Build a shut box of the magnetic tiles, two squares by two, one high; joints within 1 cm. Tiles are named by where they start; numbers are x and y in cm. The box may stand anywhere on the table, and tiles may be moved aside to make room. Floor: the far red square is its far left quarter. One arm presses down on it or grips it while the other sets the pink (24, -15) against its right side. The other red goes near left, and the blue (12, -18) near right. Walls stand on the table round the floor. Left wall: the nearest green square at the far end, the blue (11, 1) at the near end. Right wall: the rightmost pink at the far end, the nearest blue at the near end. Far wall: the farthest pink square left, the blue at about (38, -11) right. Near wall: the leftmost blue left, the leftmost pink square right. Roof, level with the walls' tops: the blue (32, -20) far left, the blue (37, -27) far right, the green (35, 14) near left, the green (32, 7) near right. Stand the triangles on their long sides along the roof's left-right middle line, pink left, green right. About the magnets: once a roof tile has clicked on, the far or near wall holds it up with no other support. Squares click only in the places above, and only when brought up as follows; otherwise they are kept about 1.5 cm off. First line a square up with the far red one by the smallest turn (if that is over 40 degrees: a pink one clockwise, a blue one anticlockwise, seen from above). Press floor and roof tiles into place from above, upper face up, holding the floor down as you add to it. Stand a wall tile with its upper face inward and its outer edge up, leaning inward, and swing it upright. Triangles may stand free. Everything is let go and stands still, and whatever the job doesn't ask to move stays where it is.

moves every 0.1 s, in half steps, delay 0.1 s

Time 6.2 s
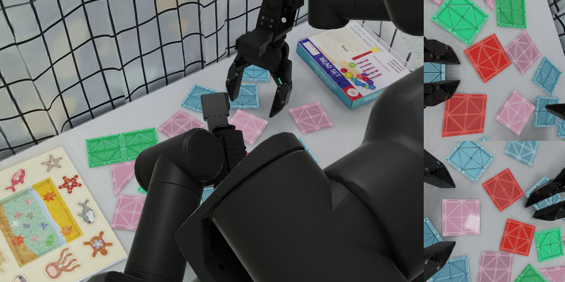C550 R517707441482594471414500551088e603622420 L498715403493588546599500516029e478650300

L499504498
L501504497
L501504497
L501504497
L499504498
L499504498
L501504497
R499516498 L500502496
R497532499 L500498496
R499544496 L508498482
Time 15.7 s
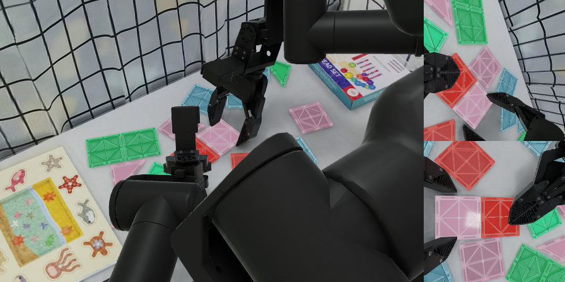C550 R504717433475594476431500572078e596630413 L484713417497564577600500505000e471646289

R498498501
R496498501
R496496500
R497496499
R497484499
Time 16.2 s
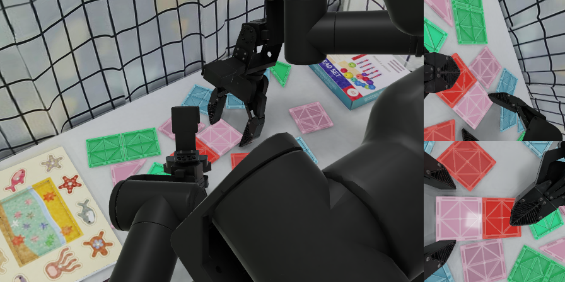C550 R504718433475594476431501573084e596630413 L484713417497564577600500505000e471646289

R498472501
R490472497500500500460
R481476490501500502460
R476480483501500502464
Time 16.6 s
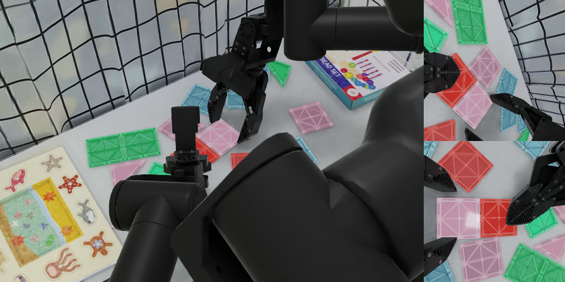C550 R504714432476594476431501573067e596629414 L484713417497564577600500505000e471646289

R476482481501500502482
R485488489500500500493
R494494496
hold
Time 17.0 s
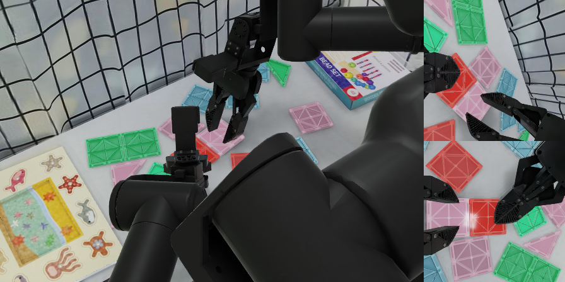C550 R500711429475594476431500573040e595629414 L484713417497564577600500505000e471646289

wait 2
R498506501
R499512503
R500512500
R500508500
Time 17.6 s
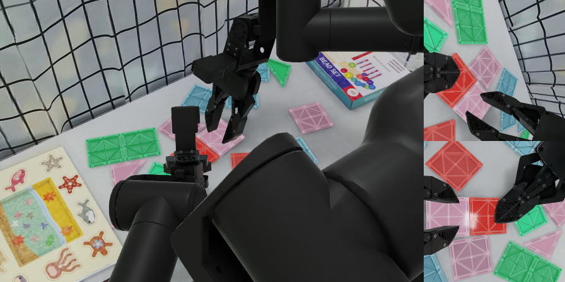C550 R500712430475594476431500573040e594629414 L484713417497564577600500505000e471646289

R501508497
R501508497
R501508497
R500510496
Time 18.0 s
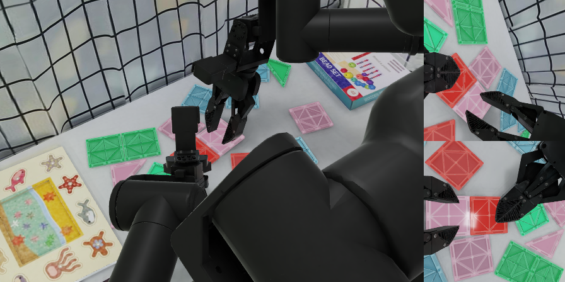C550 R500713430475594476432500573040e594629413 L484713417497564577600500505000e471646289

R500510496
R502510495
R503510497
R503510497
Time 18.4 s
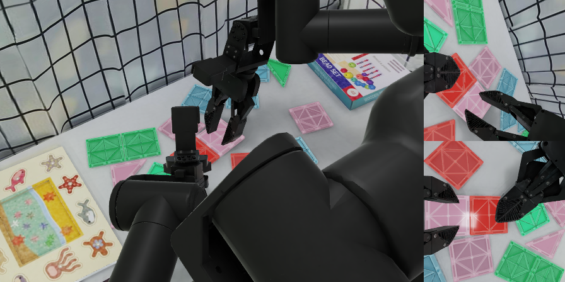C550 R500714430475594476431500573040e593629413 L484713417497564577600500505000e471646289

R500500500
hold
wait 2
R499482498496502506500
R497464499492504512500
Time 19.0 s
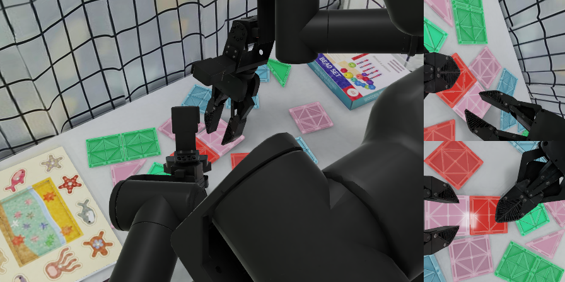C550 R499713430475594476431500573040e594630413 L484713417497564577600500505000e471646289

R488458496484508521500 L500480496496500500500
R479464489480510527500 L500458494491500499500
R475476486480510525460 L497446475487500501500
R475484484481510522460 L495438464485498501500
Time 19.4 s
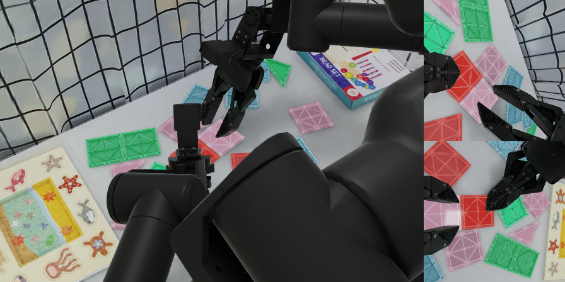C550 R496706428460586468435499576035e599631413 L486711413498570571600499504000e470645289

R478492487483508517471 L495452464487498501500
R480498486485508517490 L524464491487500501540
R475498486484508519500 L552478506483498500540
R477500485484508519500 L565474520485500499540
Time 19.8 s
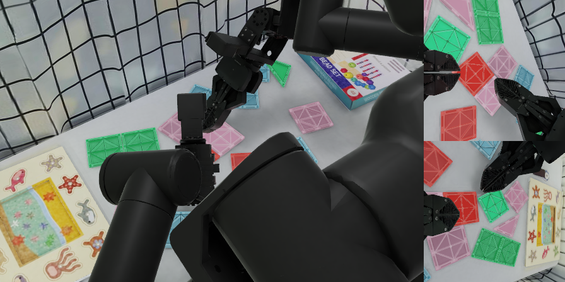C550 R491704426447575461440499580000e600634411 L490706405498580560600500505015e470644291

R484512491487506516500 L558480527485498499540
R492522495490506512500 L558484533483498500540e559524587
R496526495491506510500 L559486537484498498540
R499516496493502505500 L529486530493498498527
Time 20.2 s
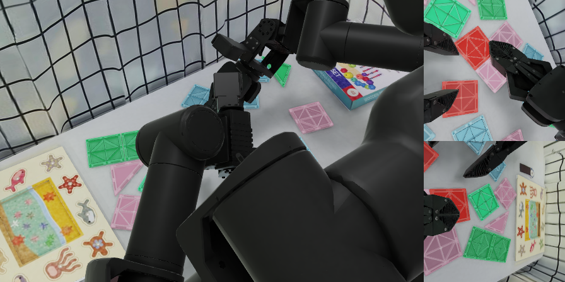C550 R488705424438567458443499582000e599637408 L503705406498587549600500504060e479649304

R499506498 L520490524494496500515
L523492521492496501506e498486546
R496494501 L535490523493498498500e488480547
R496496501 L514492520494498502500
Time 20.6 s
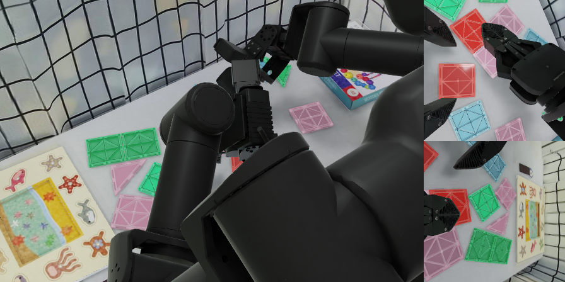C550 R488708423437564456443501582000e598638407 L512705409499591541600499505086e485650315

R498496501 L515492518496498500500
L511496517498498501500
L505502513498498501500e476480522
L502504512e469476520
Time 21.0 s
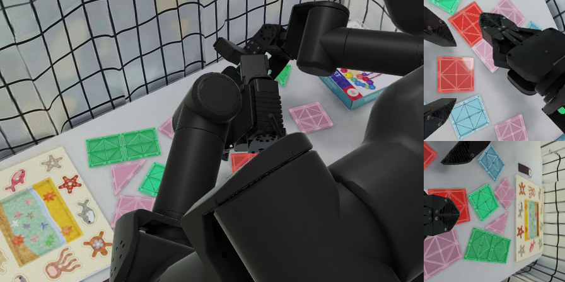C550 R487707424437564456443500582000e598637407 L516706411500593536600498505086e485648320

L492504514500498504500
L501504513499498503500
L503500514498498501500
L499494513e488488513
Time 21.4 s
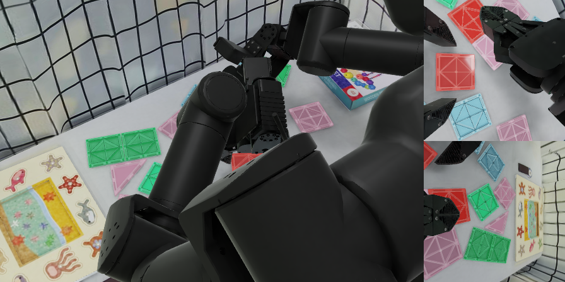C550 R487707424437564456443500582000e598637407 L517709411499594534600500505086e482645323

L494492513e486488508
L490492512
L494492511
L494490511
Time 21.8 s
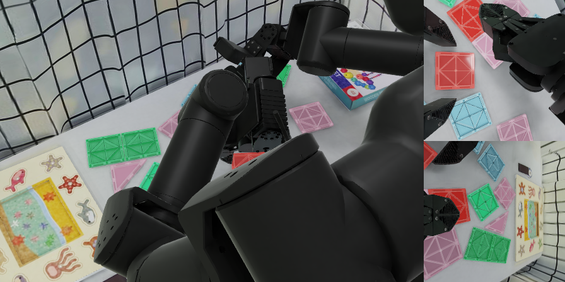C550 R487707424437564456443500582000e598637407 L517709411499594533600499505086e481644324

L494490511
L497492508
L498494505
L498496505
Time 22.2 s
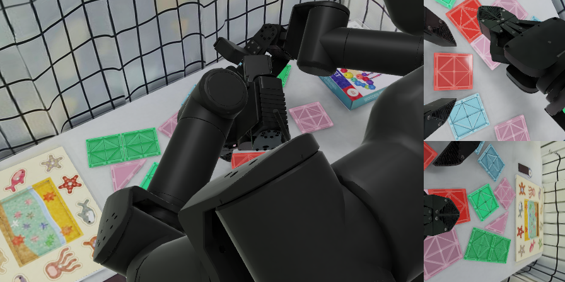C550 R487707424437564456443500582000e598637407 L517708412498594534600500505086e481644324

hold
hold
hold
hold
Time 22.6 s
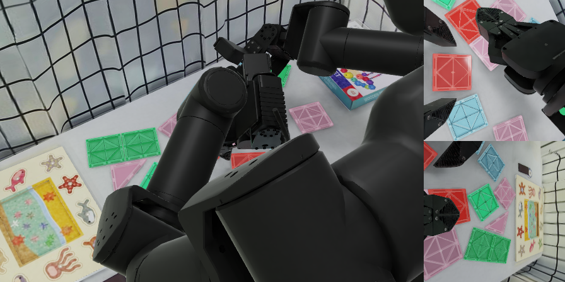C550 R487707424437564456443500582000e598637407 L516708412498594534600500506087e481644324

L500518500
L500530500
L502534495
L502528495
L503516497e488492502
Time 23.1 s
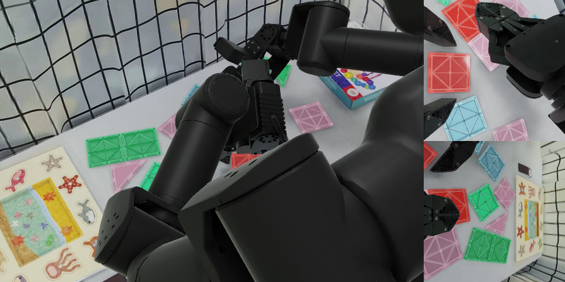C550 R487707424437564456443500582000e598637407 L516712413498594535600500506087e481644324

L501514497e486492503
L497514497
L497518497
L499518496
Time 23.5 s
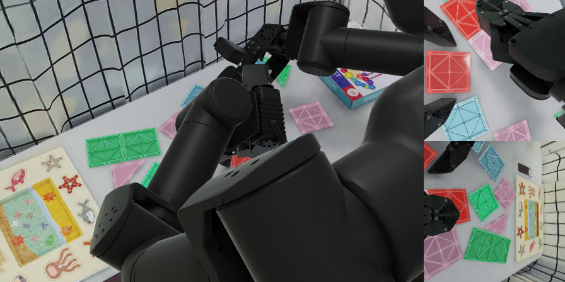C550 R487707424437564456443500582000e598637407 L516714413498594534600500506087e480643324

L500518496
L502514495
L502510495
L501504497e492494501
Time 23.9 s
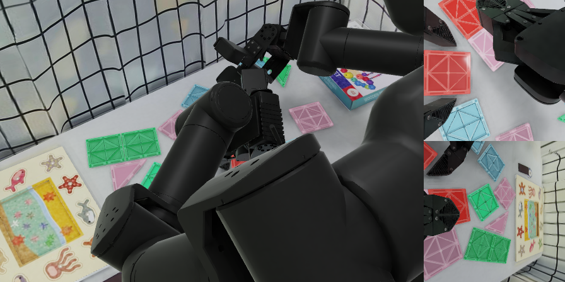C550 R487707424437564456443500582000e598637407 L516717413498594534600500506087e480643324

L501504497500500500479e490494502
L499502498500502500479
L500502496500502500482
L499500498500500500492
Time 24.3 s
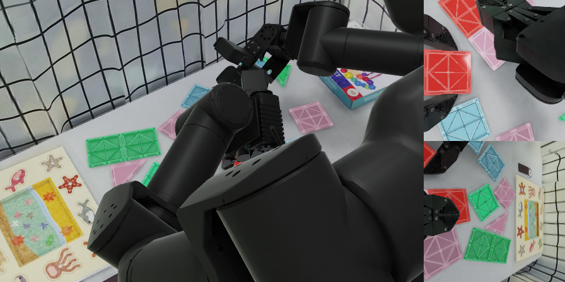C550 R487707424437564456443500582000e598637407 L516718413499594534600499506074e479643325

L499502498500500500492
L502502499500500500492
hold
hold
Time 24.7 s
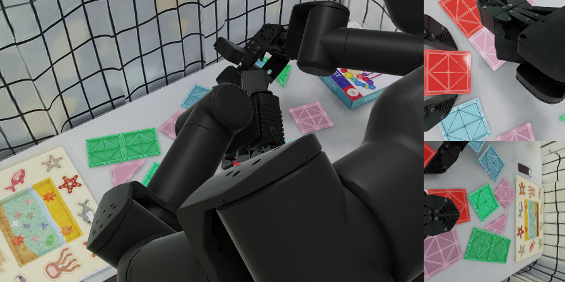C550 R487707424437564456443500582000e598638407 L516718413499594535600500506074e479643324

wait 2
R499516503 L499480498497494499490
R497532503500502500500 L497460499497486499490
R499536503 L489454500499474498490
R498528501 L483462494497464497490
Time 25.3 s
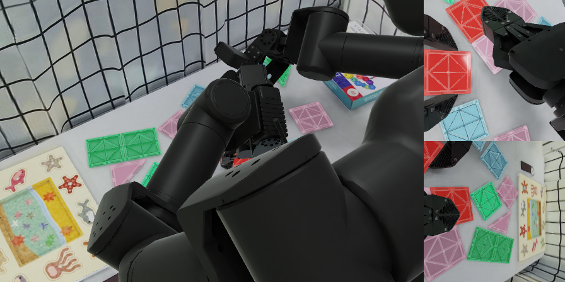C550 R487711424436564457444500583000e596638406 L515713412496594533599500513074e479643324

R498516501 L475476486496462495490
R503510501 L472482487496462495490e490502480
R504510500 L464490484494462496490e482498481
R504510500 L459494483496464500490
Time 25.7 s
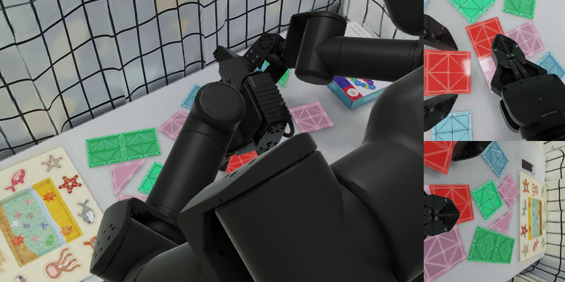C550 R486712424435563457444500583000e594638405 L510709409490596527592499539074e480645320

R504510500 L477496490497478499490
R504508500 L483500489499480496490
R504508500 L477500492499476498490e480492493
R504510500 L477504490497476499490e476488494
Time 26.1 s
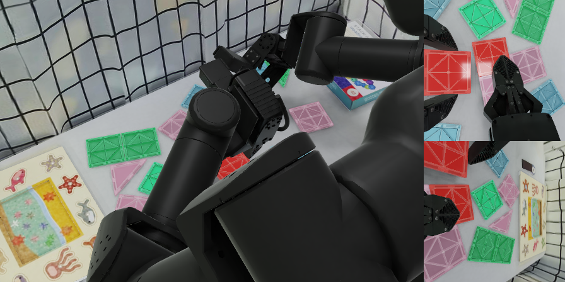C550 R486712424435563457444500583000e594638405 L504708407486596523583499556074e479646318

R504510500 L483500496498488501490
R506510500 L493504498500492500490
R506508500 L493508498500492500490
R506508500 L495512498497492499490e487490505
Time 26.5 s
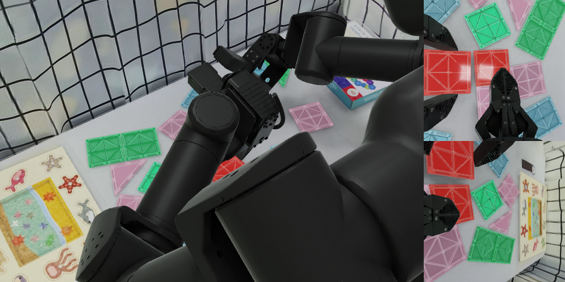C550 R486712424435563457444500583000e594638405 L502709406484597520577499563074e476645317

R506510500 L496512500497492499490e482486509
R504508500e503494507 L492512501500492500490
R504508500e504492509 L496510500500494500490
R506508500 L497506499
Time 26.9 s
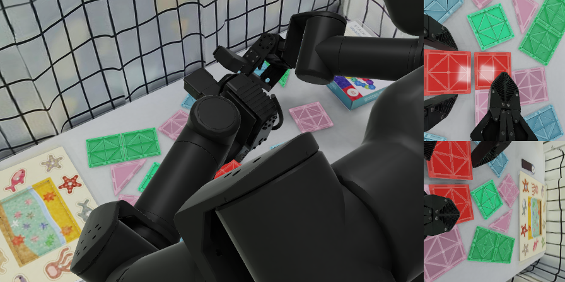C550 R486712424435563457444500583000e594638406 L501712405484597518573499568074e475643318

R506508500 Le493494503
R506508500 Le491492504
R506508500
R506508500
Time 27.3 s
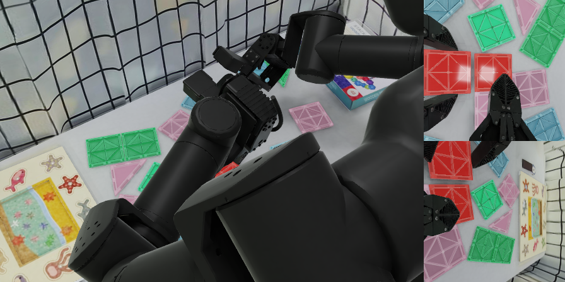C550 R486712424436563457444500583000e594637406 L501713405484597518573500569074e474643318

R506508500
R506508500
R506508500
R506508500
R506508500
R506508500
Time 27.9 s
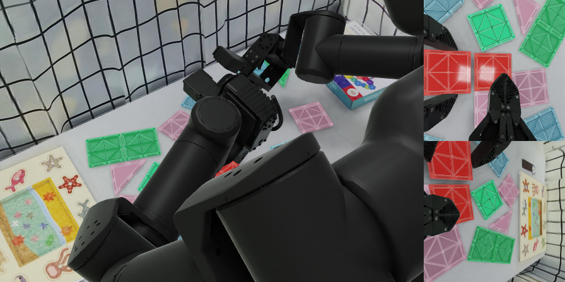C550 R486712424436563457444500583000e594637406 L501712405484597518573499569074e474643318

R506508500 L498510501
R506508500 L498522501
R506508500 L495522498
R506508500 L497516497
R506508500 L494510500501500502490e486488508
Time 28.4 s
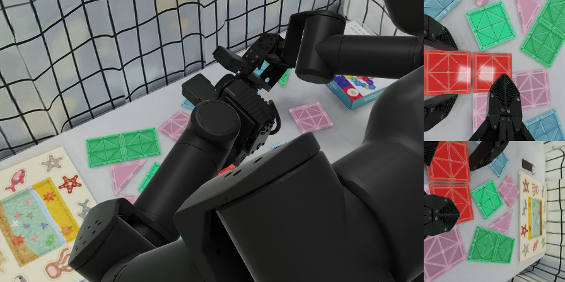C550 R486712424435563457444500583000e594637406 L500715405484597518573499569074e474643318

R506508500 L492508501501500504490e484484508
R506508500 L496506500502500506490
R507508502 L501504502
R506508500 L501504504504500505490
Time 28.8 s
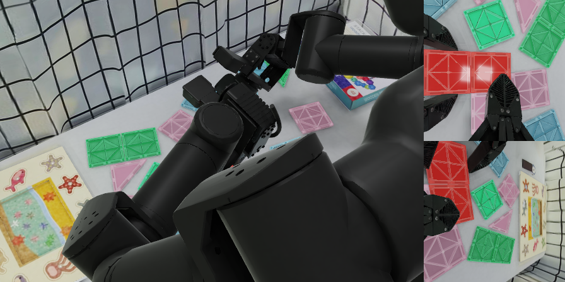C550 R486712424435563457444500583000e594637406 L500716406482596520573499569074e472641319

R506508500 L504504505505500507490
R506508500 L500504500505500507490e492494501
R506508500 L497504497506500504490e486492497
R506508500 L499504498506502504490
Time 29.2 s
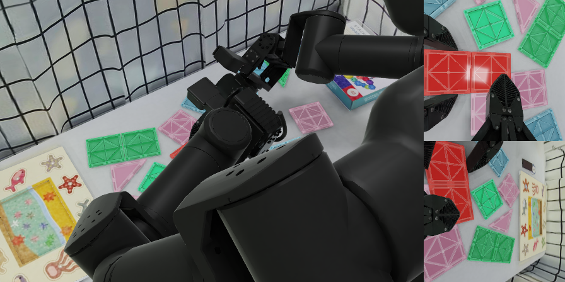C550 R486712424435563457444499583000e594637406 L500717406478595522572500569074e472641319

R506508500 L503504501
R506508500 L502504499
R506508500 L502504499
R506508500 L502504499
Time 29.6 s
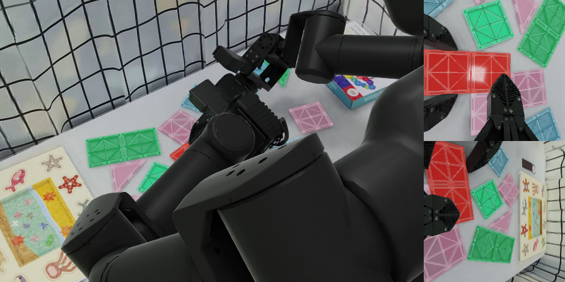C550 R486712424435563457444500583000e594637407 L499718406477594525573500569074e472641319

R506508500 L502504499
R506508500
R506508500
R506508500
R506508500
R506508500
R506508500
R506508500 L502502499501500502514
R506508500 L502502499501500502510
R506508500 L501502497500500500508
R506508500
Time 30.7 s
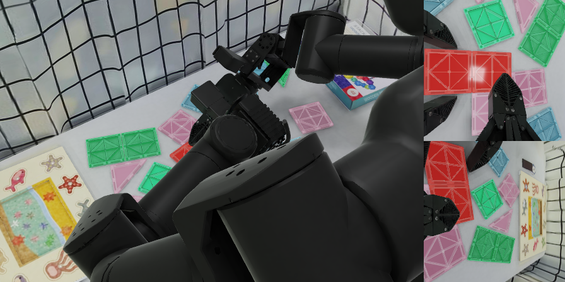C550 R486712424435563457444499583000e594637407 L500718406476594525573500569082e472641318

R506508500
R506508500
R506508500
R510488498502502495500 L496478500505504502500
R515466499503502492500 L494456500510510505500
R538460494506502489500 L480458497518516508500
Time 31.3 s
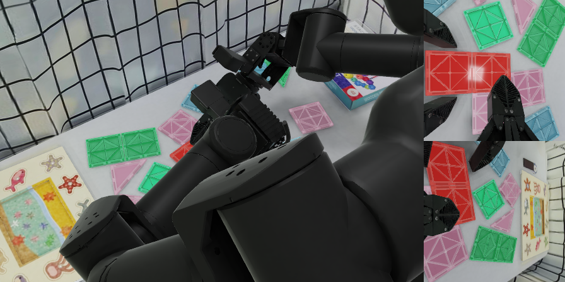C550 R488712424437566458445501584000e598637407 L499716406476593527574499567083e470640317

R554464490509504486500 L468468495521520509500
R556476489508504488500 L470482488516518507500
R556484485506504489540 L472486489516518507460
R565490486508506486540 L467488491518518508460
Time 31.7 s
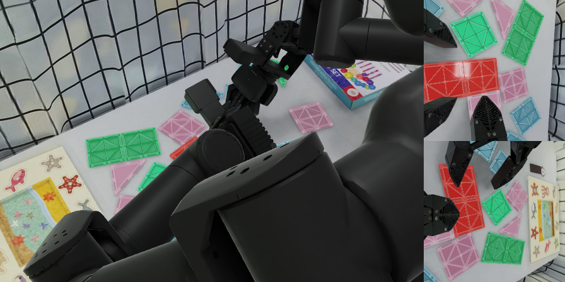C550 R498707424443574465449501586003e611635410 L494709405476587543582495557080e463637308

R564490488508504486540 L465492488516516509460
R562488489508504486540 L467494487516516509460
R567490489509506486540 L467494487516518509460
R564492488509504486539 L465494488514516508464
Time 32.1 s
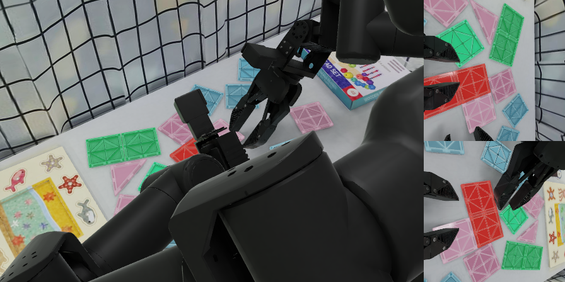C550 R512706422450582472453501588055e622632411 L487707404477579557589493546029e457633299

R564492488508504486525 L466492496516518509478
R566490488509504484512 L467488504519518510493
R563492486507504484500 L469492503516516507500
R560492488508504486500 L490492519518518508500
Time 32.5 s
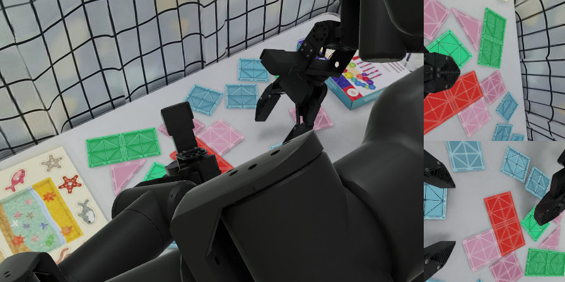C550 R525705421458588478456501590087e630629411 L481705404480571568594494535000e453629292

R560496488508504486500 L503492531519520510500
R544496487505502492500 L513498527514516508500
R524506491504502494500 L515500527514514508500
R515514494502502495500 L518498530516514507500
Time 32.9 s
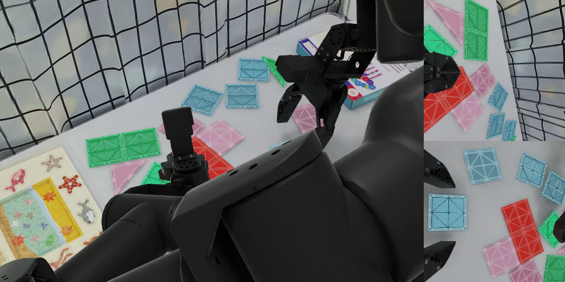C550 R536705420466593485460500592087e635626411 L481703410486560579598496520000e453628291

R508516493 L516504524515514505500
R506512493501500497500 L513506517510510503500
R503506497 L507512508505506502500
R498498494 L507512508505506502500
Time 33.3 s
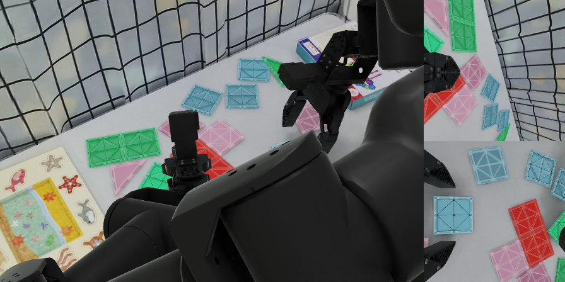C550 R539708419468594487461500592087e636626410 L483703414491552585599498512000e454630292

R495494498 L504518505505506502500
R495494498 L503516503503506503500
R495496498 L505516502503504503500
R495496498 L506514504505504502500e514516497
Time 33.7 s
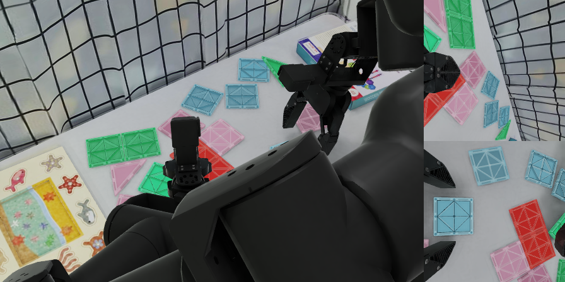C550 R539708419469594487461500592087e636626410 L484705416494548587600499508000e456632293

R496496500 L505512502e511514496
R496496500 L500506500
hold
hold
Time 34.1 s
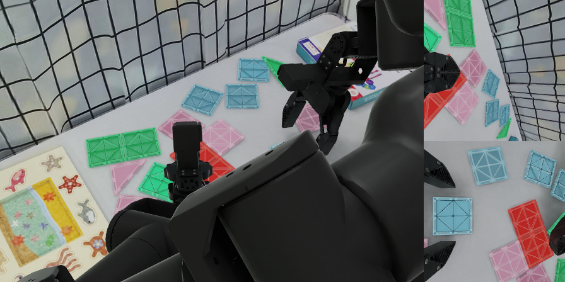C550 R538708419469594487460500592087e635626410 L485707416495547588600500506000e457634293

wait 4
R502516499
R502530499
R506536498
R505532496
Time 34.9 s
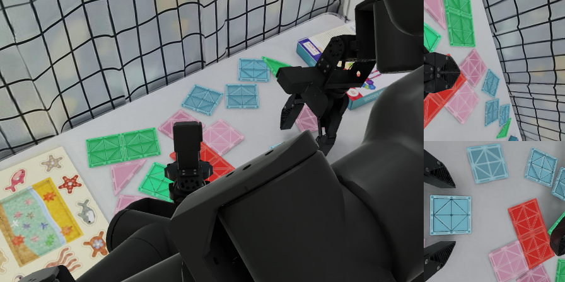C550 R538711419468594487460499592087e635627410 L485707416495547588600500506000e457634293

R503520497
R505516496
R504516499
R504520499
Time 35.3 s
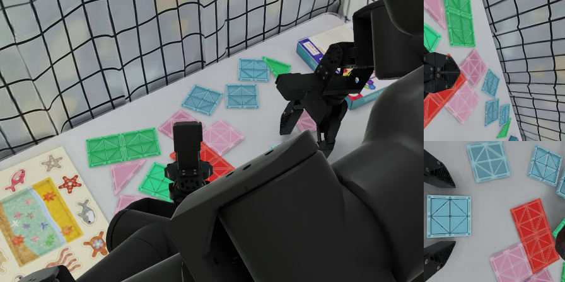C550 R538713419468594487460500592087e635628409 L485707416495547588600500506000e457634293

R504520499
R506520498
R506518498
R504512499
